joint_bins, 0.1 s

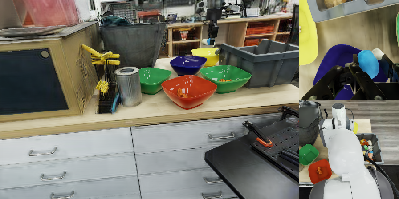R joints -12 28 0 -95 0 123 -73, 662 -131 190, 0 0 -100, -87 49 0, 41. Camera -97 576 402, 81 -33 -49, -42 -91 -7

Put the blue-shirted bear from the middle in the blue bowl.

131 133 128 131 128 130 141 4
